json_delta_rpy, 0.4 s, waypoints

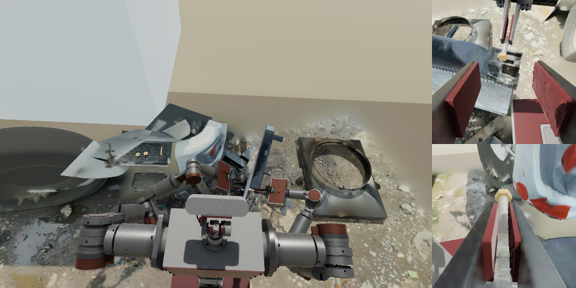R 358 -223 139, 20 89 -40, 98 -22 -1, 7. L 365 -111 203, -1 -78 -63, -100 2 0, 40. Camera -141 11 1361, 55 0 -84, 5 -100 3

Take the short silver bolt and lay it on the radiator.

{"right": {"position": {"x": -0.1, "y": -6.3, "z": -5.2}, "rotation": {"roll": 0.0, "pitch": 0.1, "yaw": -1.0}, "grip": 0.00}, "left": {"position": {"x": 0.3, "y": 8.2, "z": 12.9}, "rotation": {"roll": -0.1, "pitch": -0.2, "yaw": 0.2}}}
